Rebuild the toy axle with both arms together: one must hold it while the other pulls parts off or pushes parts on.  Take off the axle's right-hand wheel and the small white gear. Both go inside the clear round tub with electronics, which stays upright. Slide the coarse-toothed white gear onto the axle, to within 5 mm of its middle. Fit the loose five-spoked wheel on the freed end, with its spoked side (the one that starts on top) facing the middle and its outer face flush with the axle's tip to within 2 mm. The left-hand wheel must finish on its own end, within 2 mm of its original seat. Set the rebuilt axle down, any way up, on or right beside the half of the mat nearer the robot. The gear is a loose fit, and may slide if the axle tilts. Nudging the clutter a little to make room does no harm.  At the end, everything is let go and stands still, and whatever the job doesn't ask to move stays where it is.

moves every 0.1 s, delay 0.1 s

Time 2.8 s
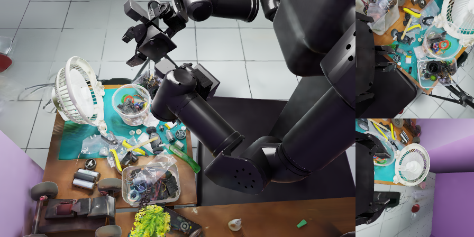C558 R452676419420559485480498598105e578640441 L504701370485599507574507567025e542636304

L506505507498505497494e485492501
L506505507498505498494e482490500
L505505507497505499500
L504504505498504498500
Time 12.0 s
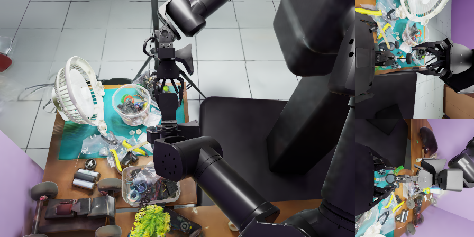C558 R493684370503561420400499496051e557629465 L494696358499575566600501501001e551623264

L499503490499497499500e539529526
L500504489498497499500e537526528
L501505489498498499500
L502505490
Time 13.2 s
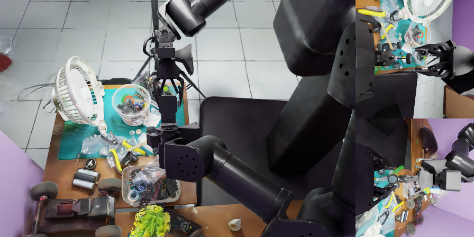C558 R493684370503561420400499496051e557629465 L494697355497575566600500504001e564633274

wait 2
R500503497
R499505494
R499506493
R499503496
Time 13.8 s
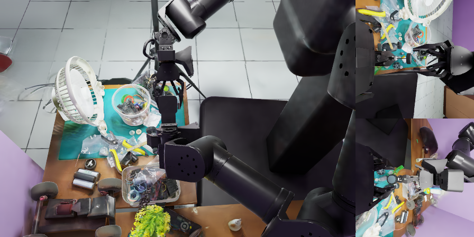C558 R493685368503561421400500496051e557630464 L494697355498575566600500503001e564634274

R498503497
R498504496501501500500
R498505494
R499505494
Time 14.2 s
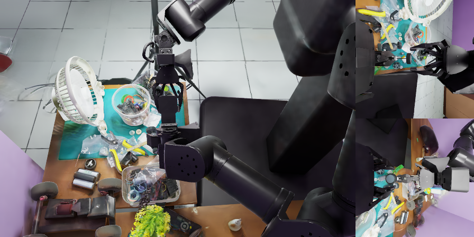C558 R493686366503561421400500496051e556630463 L494697355498575566600500503001e564634274

R498503497500500500460
R499501499500500500460
R499500500500500501461
R500500500500500500467
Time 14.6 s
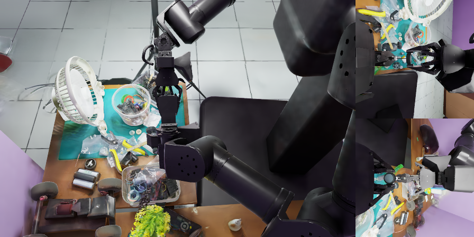C558 R493687365503561421400500496034e555631461 L494697355498575566600500503001e564634274

R500500500500500500467
R500500500500501500467
hold
hold
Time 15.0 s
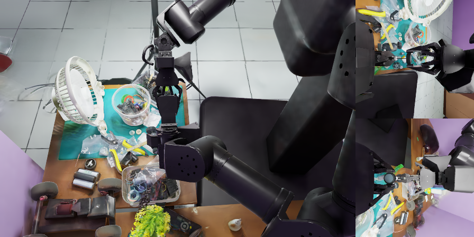C558 R493687365503561421400500496034e555631461 L494697355498575566600500504001e564634274

hold
hold
R500495505
R500491511
R498487518501501500490
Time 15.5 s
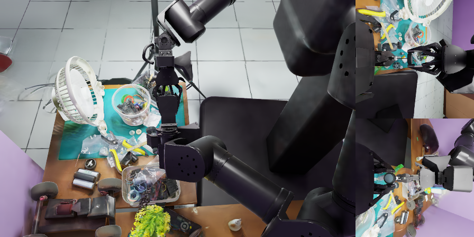C558 R493686367502561421400500497034e556630463 L494697355498575566600500503001e564634274

R496485523
R488492522504508499490
R482500519507514497490
R481503515508516497490
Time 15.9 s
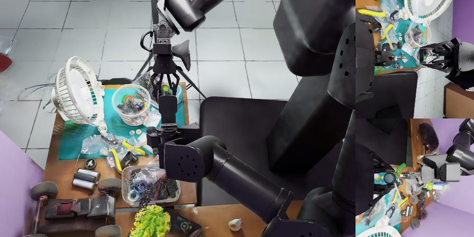C558 R489683375497565424400501505034e557628467 L494697355498575566600500503001e564634274

R479503514508516497490
R479503513507516497490
R478503513507516498490
R477503513508516498490
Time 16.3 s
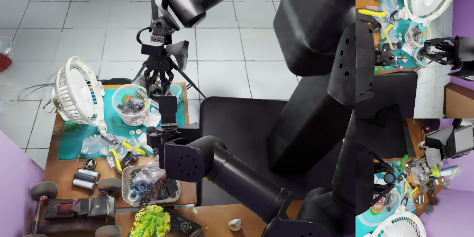C558 R482685381484574434404505529034e557629465 L494697355498575566600500503001e564634274

R477503512508516498490
R476501512507516498490
R477501513507516497490
R477504512507516498490
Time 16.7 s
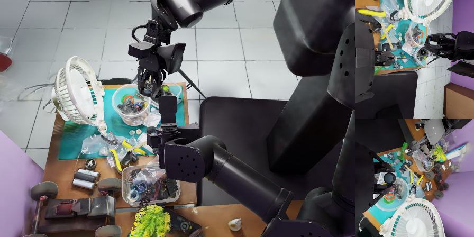C558 R474688387474582449414504551034e555632459 L494697355498575566600500503001e564634274

R478508510507515498490
R483514507505511498490
R486516504504508499490
R490515504503505499490
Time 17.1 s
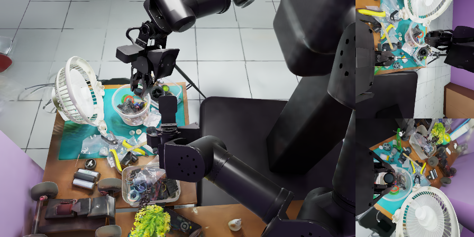C558 R466692391468586461425502566034e551635451 L494697355498575566600500503001e564634274

R493512501501503499490
R494511501501503500490
R496510501
R496508501501502500490
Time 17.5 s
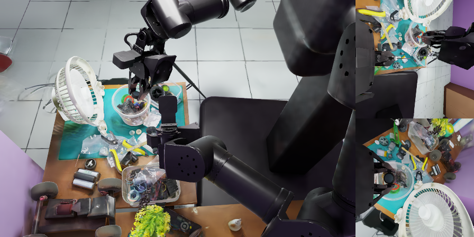C558 R464697392467588464428501569034e550636448 L494697355498575566600500503001e564634274

R497508501
R497507500501502500490
R496507501
R497506501
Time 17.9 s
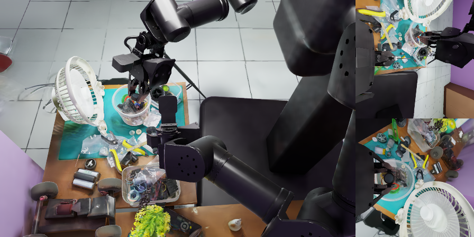C558 R463700392466588466429500571034e550637446 L494697355498575566600500503001e564634274

R498503501
R499501501
hold
hold
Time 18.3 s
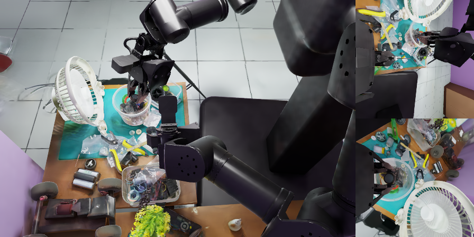C558 R462701392466588466430500571034e550637445 L494697355498575566600500503001e564634274

hold
R500500500501501499514
R500500500501500499508
R499500499500500500506
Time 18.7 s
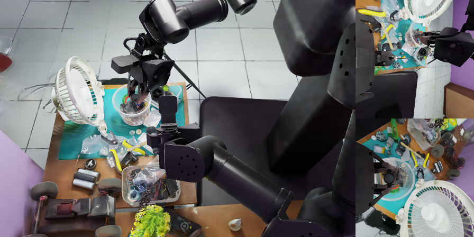C558 R462701392467588467430500572038e550637445 L494697355498575566600500503001e564634274

hold
hold
hold
hold
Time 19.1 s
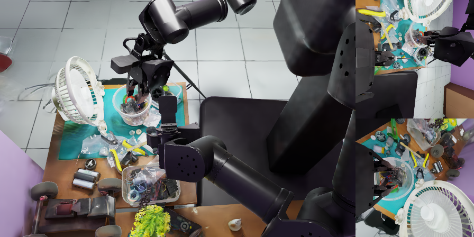C558 R462701392467588467430500571041e549636446 L494697355498575566600500503001e564634274

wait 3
R503480502498495501500
R506460503496489501500
R508460499495486503500
R511471493494485505500
